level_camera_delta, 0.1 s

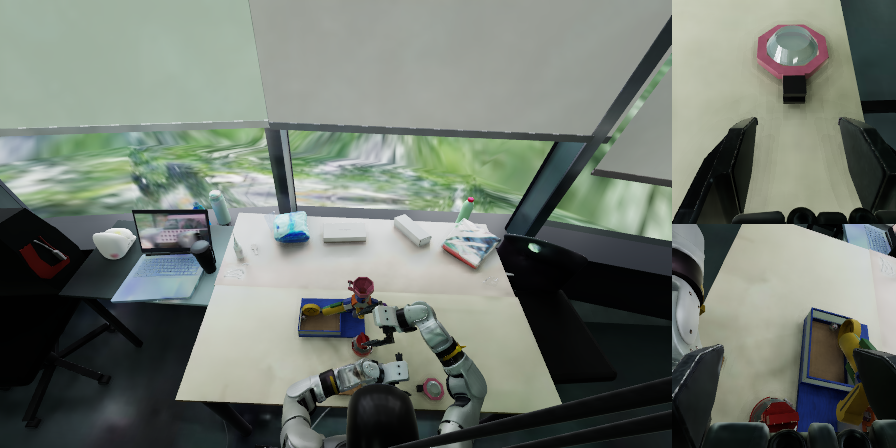R 79 792 373, -85 52 2, -12 -23 96, 74. L 217 978 284, 81 58 -4, -5 0 -100, 46. Camera 1016, 0 71 70, 100 0 0

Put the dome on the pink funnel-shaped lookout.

R501499502501501500499 L501500500500500500501
